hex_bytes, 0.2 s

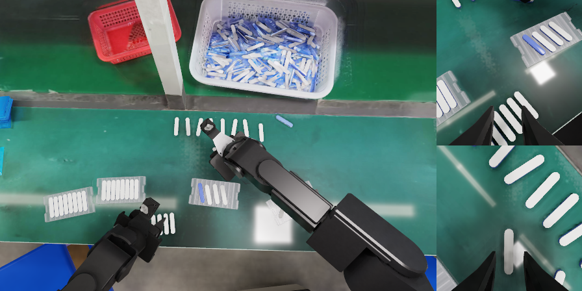R 8 874 229, -30 91 29, 69 0 72, 28. L -141 830 70, 36 77 52, 83 0 -56, 28. Camera 896, 0 96 28, 100 0 0

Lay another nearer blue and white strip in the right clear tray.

7F07F3827800800800B40800800800800800800B76
